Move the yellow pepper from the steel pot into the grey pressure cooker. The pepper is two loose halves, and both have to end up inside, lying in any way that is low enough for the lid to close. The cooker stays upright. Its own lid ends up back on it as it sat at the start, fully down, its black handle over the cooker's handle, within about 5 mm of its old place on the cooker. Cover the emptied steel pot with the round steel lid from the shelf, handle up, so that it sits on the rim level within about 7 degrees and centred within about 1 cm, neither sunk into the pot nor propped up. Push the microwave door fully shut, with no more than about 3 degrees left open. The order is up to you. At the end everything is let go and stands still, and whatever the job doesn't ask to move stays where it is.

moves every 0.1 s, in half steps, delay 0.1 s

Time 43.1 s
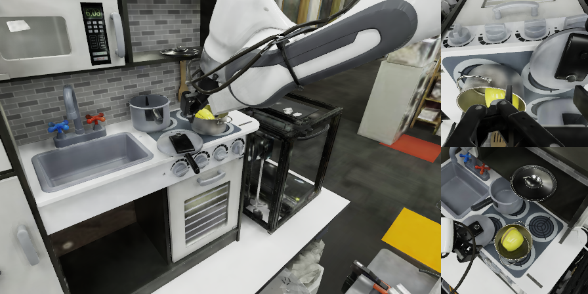C530 R493574419478587543415505447071e602498322

R499482574477478487500
R495482560483484492500
R494484566481482492500
R496486568479482491500
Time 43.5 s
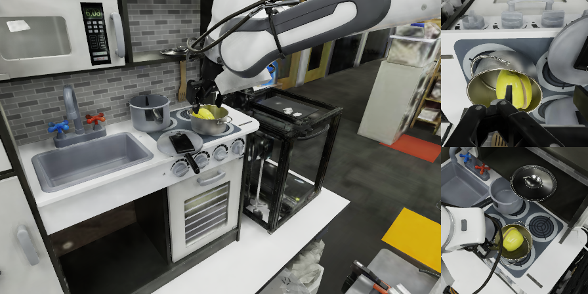C530 R494572428480592535420505441071e599499330

R499484572479482491500
R498484566483484494500
R491502555486488496500
R485516543490490499500
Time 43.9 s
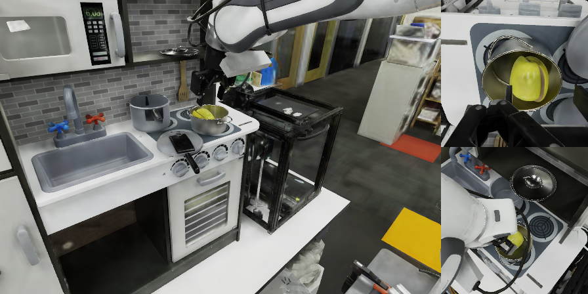C530 R496571437483595526424504435071e597501339

R484522530492494499500
R487522525494494499500
R491516521
R494508515
